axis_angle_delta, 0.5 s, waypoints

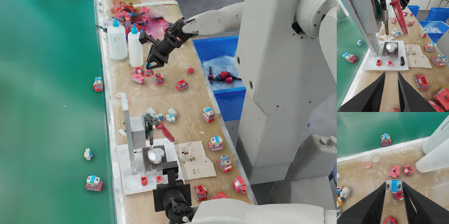R 387 -356 106, 59 -18 -79, -28 -96 1, 37. L 414 218 105, 2 -87 -49, -100 -2 0, 29. Camera 523 835 1027, -13 -70 -71, -98 18 0

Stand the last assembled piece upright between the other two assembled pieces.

right position: -8.6 13.5 1.8; rotation: 0.00 -0.02 1.00 34.6; gripper: 3.1
left position: 0.0 0.0 0.0
